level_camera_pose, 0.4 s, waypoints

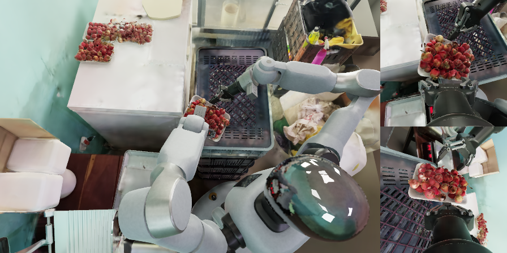R 89 944 503, -72 69 -11, -70 -69 19, 0. L 45 956 370, 12 92 36, 96 -1 -29, 98. Camera 1305, 0 93 38, 100 0 0
R522736376428569489430431519000 L511739342512592536596499471098

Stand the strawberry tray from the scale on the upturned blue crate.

R534736382428569493432430522000 L523738353516592537594498465097
